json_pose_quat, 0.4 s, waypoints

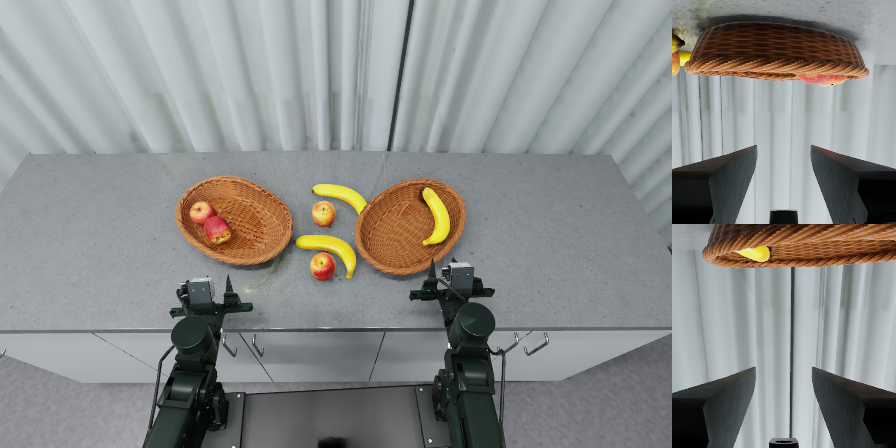R 262 -261 171, 100 -1 -10, 0 100 0, 45. L 256 245 137, 98 3 -18, -3 100 -2, 45. Camera -115 -13 886, 57 -2 -82, -4 -100 -1
{"right": {"position": [0.262, -0.261, 0.171], "rotation": [0.671, 0.001, 0.741, -0.003], "gripper": 0.045}, "left": {"position": [0.256, 0.245, 0.137], "rotation": [0.639, -0.017, 0.769, 0.002], "gripper": 0.045}}

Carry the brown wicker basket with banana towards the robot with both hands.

{"right": {"position": [0.362, -0.321, 0.175], "rotation": [0.580, 0.033, 0.811, 0.066]}, "left": {"position": [0.341, 0.122, 0.151], "rotation": [0.503, 0.011, 0.861, -0.071], "gripper": 0.044}}
